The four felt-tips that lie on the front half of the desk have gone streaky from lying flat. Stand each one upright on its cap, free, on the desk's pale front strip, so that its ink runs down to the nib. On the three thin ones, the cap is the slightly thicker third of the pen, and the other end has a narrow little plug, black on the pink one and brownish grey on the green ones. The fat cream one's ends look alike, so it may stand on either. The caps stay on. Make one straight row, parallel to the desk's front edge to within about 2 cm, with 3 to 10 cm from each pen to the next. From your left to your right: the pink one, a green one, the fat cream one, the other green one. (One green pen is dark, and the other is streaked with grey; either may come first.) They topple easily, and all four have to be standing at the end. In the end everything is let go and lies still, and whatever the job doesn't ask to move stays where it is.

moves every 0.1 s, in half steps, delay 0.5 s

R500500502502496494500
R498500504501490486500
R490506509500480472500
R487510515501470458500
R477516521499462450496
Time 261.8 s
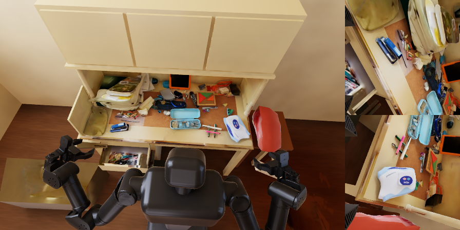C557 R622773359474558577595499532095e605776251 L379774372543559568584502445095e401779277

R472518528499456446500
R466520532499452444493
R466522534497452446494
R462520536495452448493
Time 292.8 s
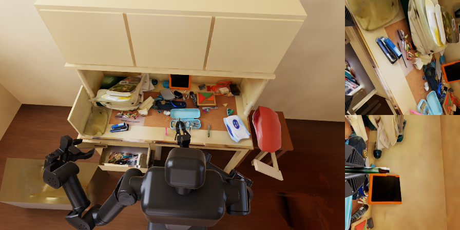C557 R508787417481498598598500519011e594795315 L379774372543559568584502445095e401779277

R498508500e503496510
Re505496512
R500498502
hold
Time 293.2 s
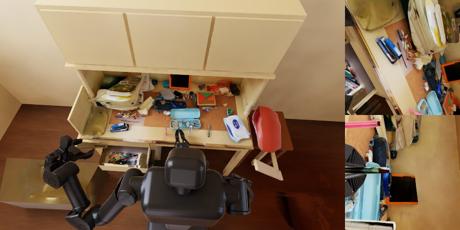C557 R508805414481500598598500519011e594796313 L379774372543559568584502445095e401779277

hold
hold
hold
hold
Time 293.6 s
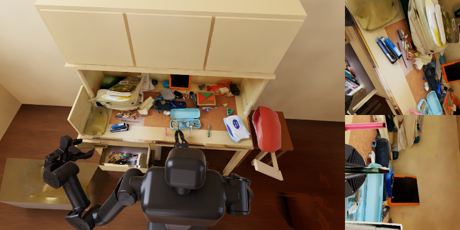C557 R507807414480500598598500520011e594796314 L379774372543559568584502445095e401779277

R502504502
R502510502
R500510500
R496508498e503494514
R494504498500498500514e505494516
hold
R500500496500500500510
R500500494
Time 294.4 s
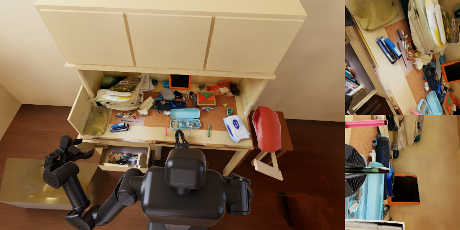C557 R508808415481500598598500519011e594795314 L379774372543559568584502445095e401779277

R501502484500500500512
R502502472500498500512
R503502458498498500509e524490497
R507500449e526490496
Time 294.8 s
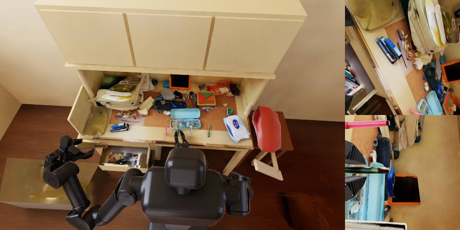C557 R508809415481500598598500519020e594795316 L379774372543559568584502445095e401779277

R501496458
R500492470
R499496484
R498500492
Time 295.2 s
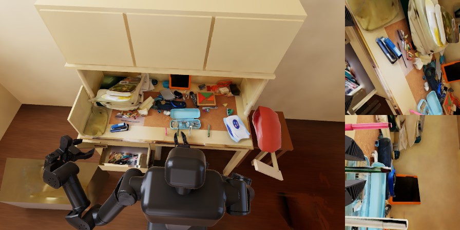C557 R509809411481500598598499519031e596794314 L379774372543559568584502445095e401779277

R498502496
hold
hold
hold
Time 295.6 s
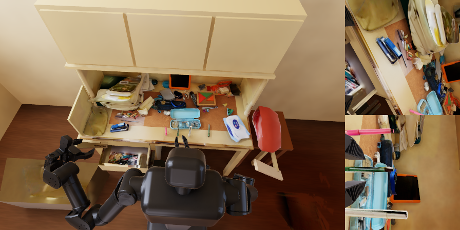C557 R510808404481500598598500519033e600793313 L379774372543559568584502445095e401779277

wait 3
R504492498494500498500
R508486496488500499500
R536478494474502500500
R560476492460502498500
R580468497454504501500e579436519
R588466501452504503500e580424525
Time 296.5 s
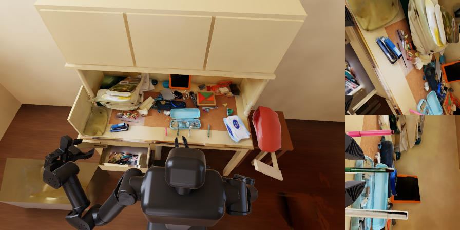C557 R510809403480502598598499520033e601792313 L379774372543559568584502445095e401779277

R591464513454506501500
R589466521456508501500
R586468533456510501500
R587472541454510499500
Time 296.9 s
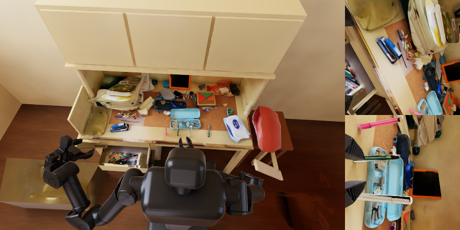C557 R519808401482528594598503518033e610786314 L379774372543559568584502445095e401779277

R590472559452514497500
R592476569448516495500
R581480579446518495500e476434594
R573486586445518493500e456426607
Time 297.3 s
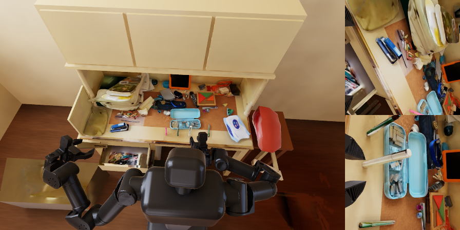C557 R537806401485562577599510511033e623771320 L379774372543559568584502445095e401779277

R557498579451516491500
R542508568457516493500
R522516541470510496500e444454563
R513516523482506495500e464456542
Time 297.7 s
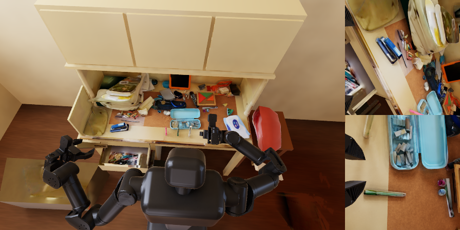C557 R554803409492589546599510499033e624758332 L379774372543559568584502445095e401779277

R511506511492502494500
R502502506
hold
hold
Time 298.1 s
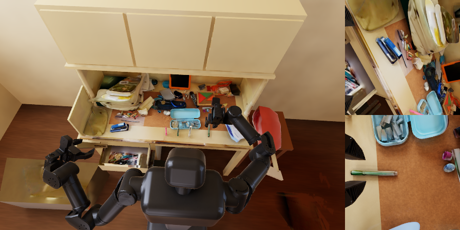C557 R563805422499599513599503487033e612748351 L379774372543559568584502445095e401779277

R498496502
R498496502
hold
hold
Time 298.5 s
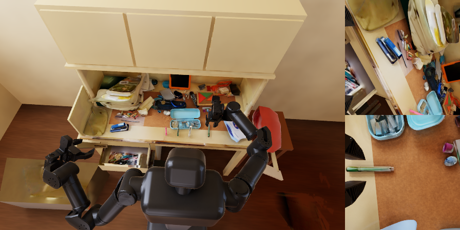C557 R565806424502600507599499485033e609744355 L379774372543559568584502445095e401779277

hold
R498512500
R496524500
R498550500498502500500
R500568500e496496504
R502564498e498488504
R512546503
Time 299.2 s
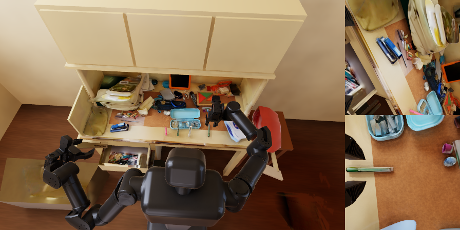C557 R565806425501600508599500485033e608744356 L379774372543559568584502445095e401779277

R506532504
R502524500
R502516498500500500494
R502512498500500500494e502492502
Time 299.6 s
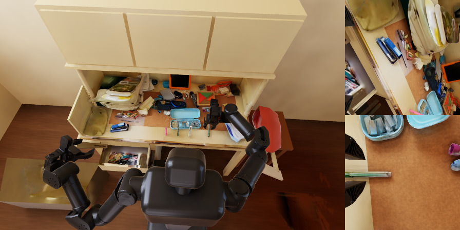C557 R563816425500600507599501485033e607745356 L379774372543559568584502445095e401779277

R502508500500502500474e502490502
R504500502500502498476
R502500500500500500484
hold
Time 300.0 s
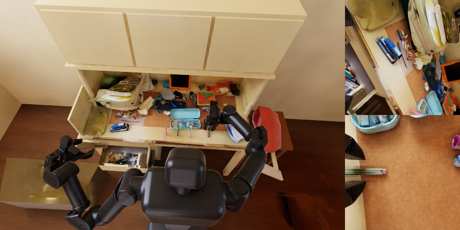C557 R564822426501600507599500484033e606745357 L379774372543559568584502445095e401779277

hold
hold
hold
hold
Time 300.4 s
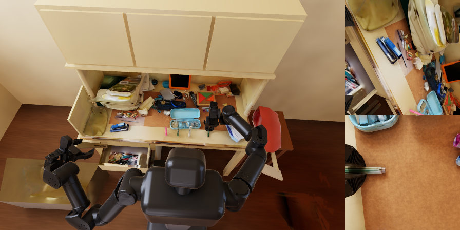C557 R564823426501600507599501484011e606744357 L379774372543559568584502445095e401779277

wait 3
R500486500
R500474500
R494450500512498501490
R492432500524494505490
R484430499543488507490
R478440495557486509490e585486421
R469460480563482508490e581498409
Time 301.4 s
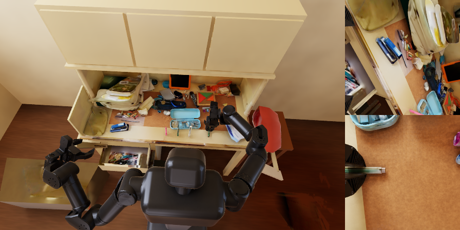C557 R565822425501600507599500484011e608743356 L379774372543559568584502445095e401779277

R466474472564482506490
R462490462560484506490
R462496462558484507490
R464504460554486505490
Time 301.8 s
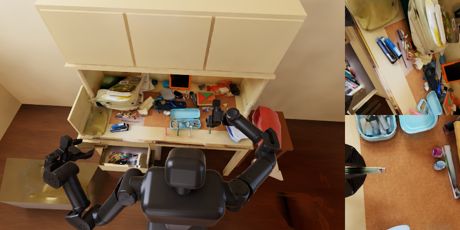C557 R564810427498595531599506489011e618741347 L379774372543559568584502445095e401779277

R468508460550490503490
R470510460550492503490
R474510462550494503490
R476514461552496501490
